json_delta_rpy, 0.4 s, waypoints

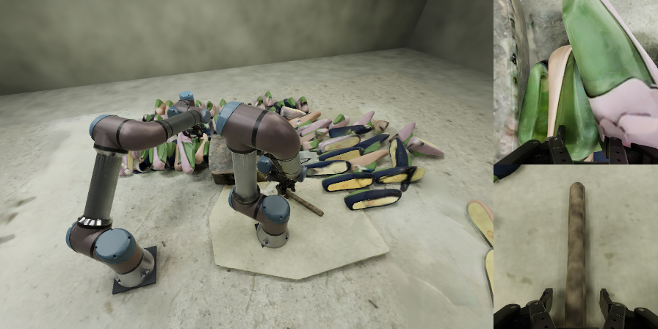R 197 -475 -59, -36 -24 -90, -52 85 -2, 63. L 705 -21 18, 0 0 -100, 24 97 0, 46. Camera -480 -52 890, 70 -19 -69, -26 -97 0

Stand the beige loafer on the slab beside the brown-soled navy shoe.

{"right": {"position": {"x": 0.2, "y": 0.0, "z": 0.1}, "grip": 0.12}, "left": {"position": {"x": 0.9, "y": -0.4, "z": 0.1}, "grip": 0.00}}
